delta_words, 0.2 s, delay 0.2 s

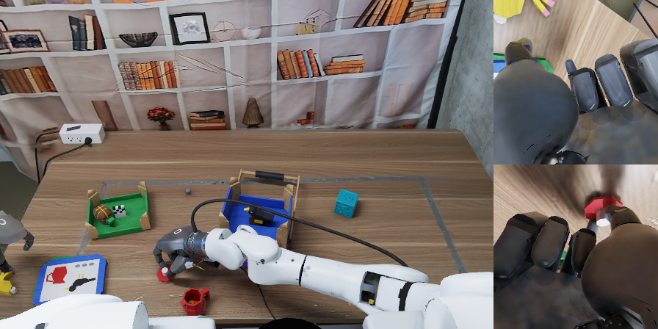R -223 940 602, -21 97 -10, 49 2 -87, 13, tips -56 -152 228, -55 -175 228, -28 -136 138, -7 -141 132, 7 -152 120. L -601 885 610, -33 94 8, 21 -1 98, 54, tips -71 135 223, -71 200 222, -32 148 126, -15 158 120, 5 162 111. Camera 963, -1 68 73, 100 1 0

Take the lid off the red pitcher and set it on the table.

R right 0 tipaway 0 close 3m500500500 L left 24 down 9 near 28 tipnear 1 ccw 3 open 3i500500500m500500500r500500500
